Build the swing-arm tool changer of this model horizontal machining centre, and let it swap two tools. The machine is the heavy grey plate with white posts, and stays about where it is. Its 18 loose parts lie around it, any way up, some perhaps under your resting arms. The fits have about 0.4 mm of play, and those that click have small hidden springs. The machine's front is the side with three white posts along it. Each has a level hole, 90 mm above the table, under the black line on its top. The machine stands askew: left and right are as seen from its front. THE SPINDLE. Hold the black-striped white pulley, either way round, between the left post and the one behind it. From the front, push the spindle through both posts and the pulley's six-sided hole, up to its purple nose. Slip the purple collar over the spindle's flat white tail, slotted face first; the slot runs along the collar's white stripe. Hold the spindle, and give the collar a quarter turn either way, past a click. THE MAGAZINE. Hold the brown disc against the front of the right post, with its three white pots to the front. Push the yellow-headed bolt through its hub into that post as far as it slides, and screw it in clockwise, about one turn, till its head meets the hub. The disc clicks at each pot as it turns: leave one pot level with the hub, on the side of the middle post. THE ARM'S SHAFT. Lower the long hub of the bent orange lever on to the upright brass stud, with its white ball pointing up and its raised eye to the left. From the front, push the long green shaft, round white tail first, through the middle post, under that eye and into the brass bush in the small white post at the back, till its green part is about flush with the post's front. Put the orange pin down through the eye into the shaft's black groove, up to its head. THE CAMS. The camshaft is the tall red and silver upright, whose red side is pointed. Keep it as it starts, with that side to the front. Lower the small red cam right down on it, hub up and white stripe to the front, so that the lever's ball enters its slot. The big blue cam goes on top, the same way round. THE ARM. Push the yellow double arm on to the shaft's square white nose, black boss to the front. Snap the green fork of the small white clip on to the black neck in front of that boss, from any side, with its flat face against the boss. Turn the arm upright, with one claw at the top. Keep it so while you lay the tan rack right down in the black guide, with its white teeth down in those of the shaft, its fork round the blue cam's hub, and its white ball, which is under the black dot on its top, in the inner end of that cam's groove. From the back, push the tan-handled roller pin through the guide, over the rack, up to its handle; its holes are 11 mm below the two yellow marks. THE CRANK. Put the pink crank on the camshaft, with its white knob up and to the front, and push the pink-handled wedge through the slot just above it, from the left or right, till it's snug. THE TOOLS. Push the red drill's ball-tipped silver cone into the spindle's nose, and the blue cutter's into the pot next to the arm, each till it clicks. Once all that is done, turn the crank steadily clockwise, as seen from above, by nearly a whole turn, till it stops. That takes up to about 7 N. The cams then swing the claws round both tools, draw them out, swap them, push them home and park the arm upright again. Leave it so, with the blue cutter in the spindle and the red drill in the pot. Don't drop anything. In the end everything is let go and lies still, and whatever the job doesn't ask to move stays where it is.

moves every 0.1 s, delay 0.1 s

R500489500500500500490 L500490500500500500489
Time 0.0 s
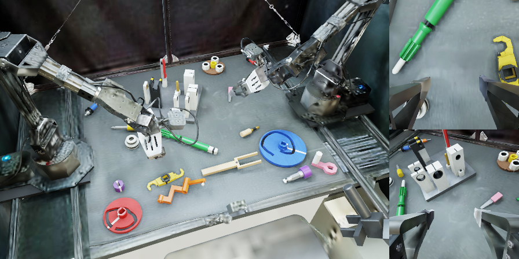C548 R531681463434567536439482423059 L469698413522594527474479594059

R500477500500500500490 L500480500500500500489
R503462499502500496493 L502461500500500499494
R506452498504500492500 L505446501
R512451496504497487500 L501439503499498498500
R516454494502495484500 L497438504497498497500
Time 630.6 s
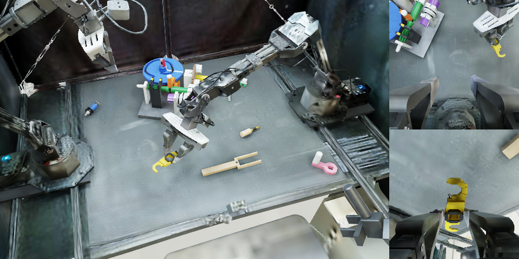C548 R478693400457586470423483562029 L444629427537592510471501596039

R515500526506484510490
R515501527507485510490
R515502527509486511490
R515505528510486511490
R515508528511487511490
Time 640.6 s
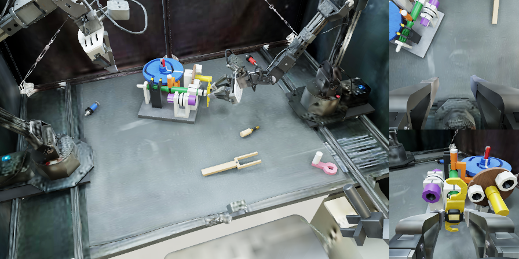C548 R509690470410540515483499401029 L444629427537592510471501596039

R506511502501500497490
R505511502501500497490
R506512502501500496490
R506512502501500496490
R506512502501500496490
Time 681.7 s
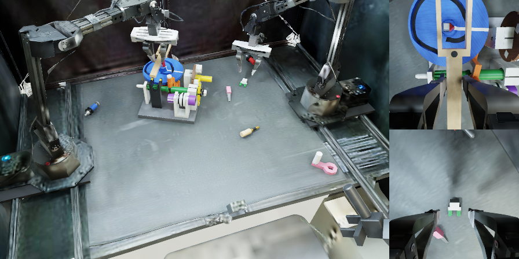C548 R549705515489597478408498540042 L464669487505599513401503516020

L498516506498497501490
L499517504498498501490
L498517503498498502490
L498517500497499502490
L498518499497499502490
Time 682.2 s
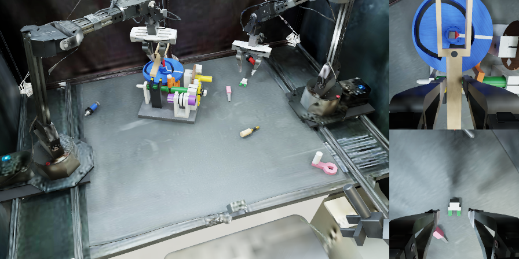C548 R549705515489597478408498540042 L464670489506599514401504514020

L498519499497499503490
L499518498497499503490
L499518498497499503490
L499518498498500502490
L499516498498500502490
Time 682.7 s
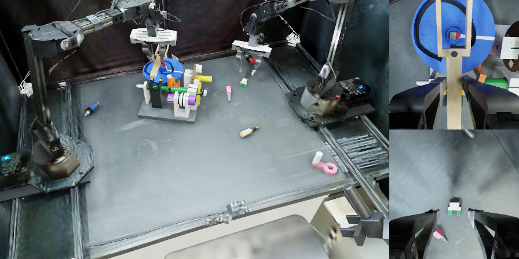C548 R549705515489597478408498540042 L464672490506599514401504514020

L499514498497500502490
L499513497497500503490
L498512497497499503490
L499512498498500502490
L499512498498500502490
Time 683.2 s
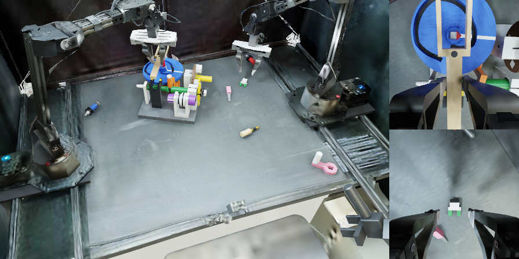C548 R549705515489597478408498540042 L464672490506599514401504513020

L500513498498500502490
L499513497497499503490
L499512497497500503490
L499512497497500502490
L500512498498500502490
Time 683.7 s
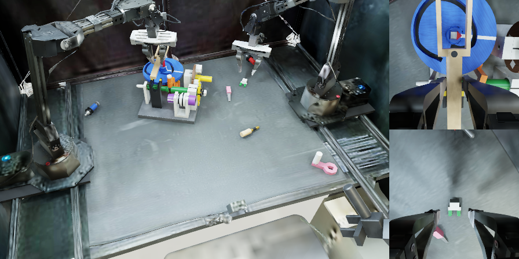C548 R549705515489597478408498540042 L464672490506599514401504513020

L500512498498500502490
L500511498498500502490
L499511498498500502490
L499512497497500502490
L499512498497500502490
L499511498498500502490
L499512498498500503490
L499512498498500502490
L499512497497500502490
L499512497497500502490
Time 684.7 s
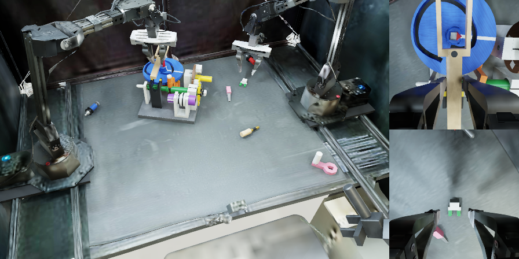C548 R549705515489597478408498540042 L464672490506599514401504513020

L499512497497499502490
L499512498498499502490
L499512498498500502490
L499512497497500503490
L499512497497500503490
L499512497497500503490
L500511498
L500511498
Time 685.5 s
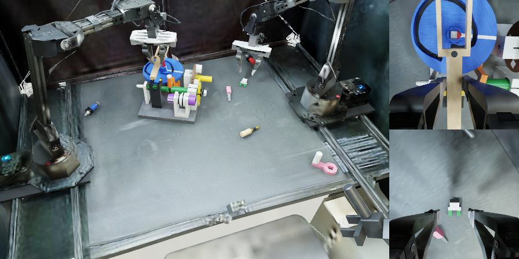C548 R549705515489597478408498540042 L463673489505599513401504513020

L500511499
L500511499
L500511499
L500511499
L500511499
L500511499
L500511499
L501508499
L501505499
